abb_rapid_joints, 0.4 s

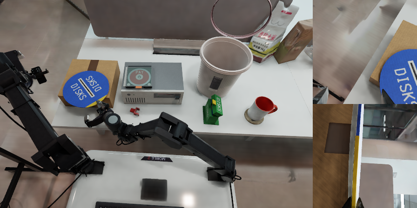R joints 73 147 97 52 30 -92, 283 302 107, 74 68 0, 0 0 100, 3. L joints 45 67 80 -54 12 10, 255 511 306, 64 38 -67, 51 -86 0, 57. Camera -186 -9 864, 54 3 -84, 6 -100 1
T_ROB_R: MoveAbsJ [73.5,147.1,97.0,51.9,29.9,-92.1], vmax, fine, tool0;
T_ROB_R: g_MoveTo 3.0;
T_ROB_L: MoveAbsJ [45.2,66.6,80.1,-54.5,12.4,9.8], vmax, fine, tool0;
T_ROB_L: g_MoveTo 56.5;

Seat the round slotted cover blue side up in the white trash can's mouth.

T_ROB_R: MoveAbsJ [73.5,145.6,96.7,50.4,29.7,-91.9], vmax, fine, tool0;
T_ROB_R: g_MoveTo 0.0;
T_ROB_L: g_MoveTo 56.3;
